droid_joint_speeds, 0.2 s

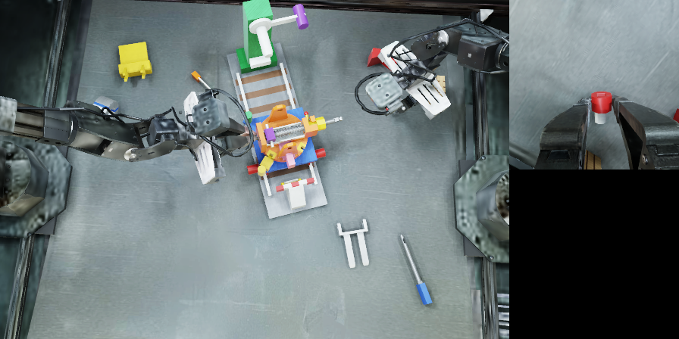R joints -51 0 40 20 52 -99, 189 -248 43, -17 19 -97, 80 59 -2, 19. L joints 7 0 46 -27 -22 19, 87 23 114, 25 -85 -47, 96 29 -2, 0. Camera -184 7 948, 25 1 -97, 5 -100 1

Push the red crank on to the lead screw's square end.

[0.31, -0.20, -0.16, -0.10, 0.15, 0.81, 1.00, 0.00, 0.00, 0.00, 0.00, 0.00, 0.00, 1.00]
